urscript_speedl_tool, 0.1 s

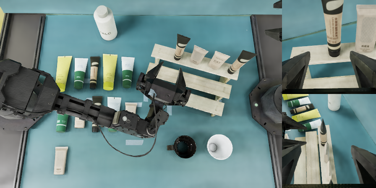R 257 374 258, -79 50 35, 41 0 91, 62. L 73 600 250, 35 17 92, 93 4 -36, 51. Camera 778, -3 96 27, 100 3 0

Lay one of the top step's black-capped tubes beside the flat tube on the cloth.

speedl(in_tool([0.000, 0.000, 0.000, 0.00, 0.00, 0.00]), a=5) # right
rq_move(0) # right
speedl(in_tool([-0.006, 0.000, 0.024, -0.02, 0.01, 0.00]), a=5) # left
rq_move(52) # left
